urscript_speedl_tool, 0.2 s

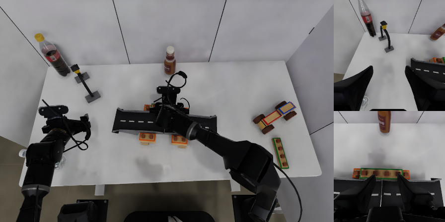R 12 743 368, 4 83 55, 100 -2 -4, 55. L -325 667 290, -8 68 73, 99 0 10, 79. Camera 852, 0 90 43, 100 0 0

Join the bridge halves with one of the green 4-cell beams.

speedl(in_tool([0.020, 0.052, -0.021, 0.24, -0.34, -0.05]), a=5) # right
rq_move(125) # right
speedl(in_tool([0.000, 0.000, 0.000, 0.00, 0.00, 0.00]), a=5) # left
rq_move(52) # left
